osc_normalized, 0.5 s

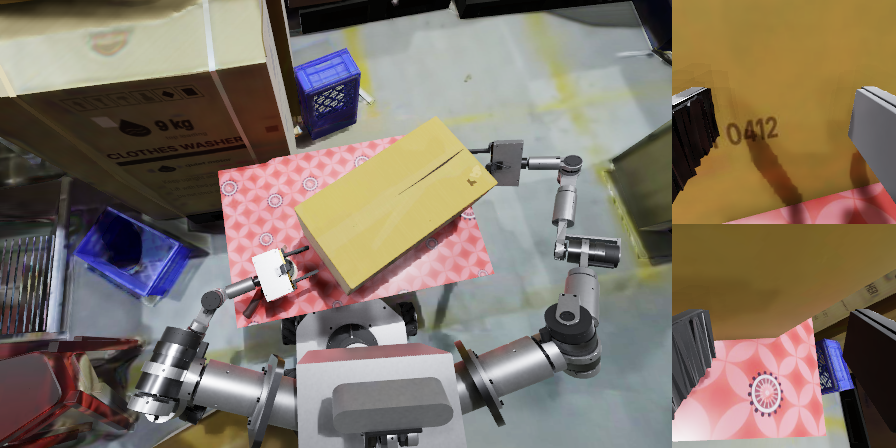R 576 -418 143, 27 86 -42, 74 9 67, 72. L 277 138 139, 32 -94 -9, -95 -32 -4, 72. Camera 103 65 1116, 28 -2 -96, -7 -100 0

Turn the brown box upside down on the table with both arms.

[0.018, 0.020, 0.001, -0.016, -0.005, 0.001, -0.99, -0.015, -0.018, 0.000, -0.001, 0.003, 0.001, -1.00]
